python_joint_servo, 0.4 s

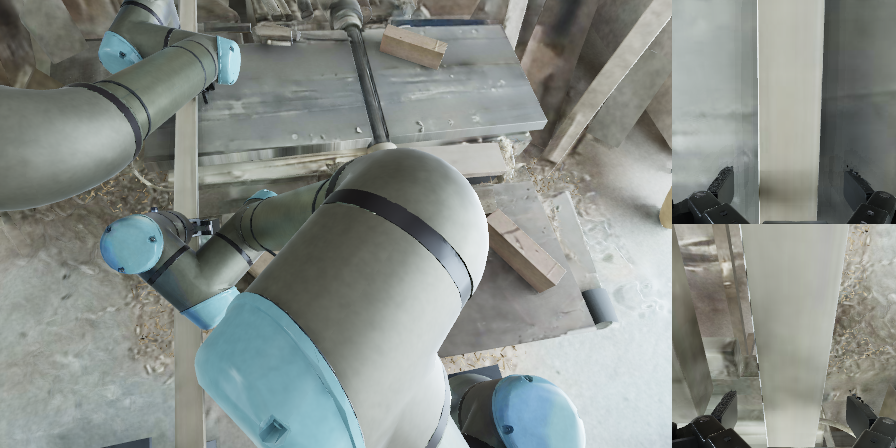R joints 132 -52 109 -170 -112 42, 462 162 21, 50 -3 -86, 6 100 0, 87. L joints 69 -36 63 -121 -89 -17, 802 148 16, 6 0 -100, 5 100 0, 88. Camera 66 1 799, 41 -17 -90, -19 -98 10
right.servo_j([2.310, -0.899, 1.908, -2.966, -1.950, 0.735])
right.gripper.move(0.087)
left.servo_j([1.204, -0.622, 1.106, -2.118, -1.560, -0.297])
left.gripper.move(0.088)

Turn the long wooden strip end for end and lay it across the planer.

right.servo_j([2.310, -0.896, 1.907, -2.967, -1.950, 0.735])
right.gripper.move(0.084)
left.servo_j([1.204, -0.622, 1.106, -2.118, -1.560, -0.296])
left.gripper.move(0.084)
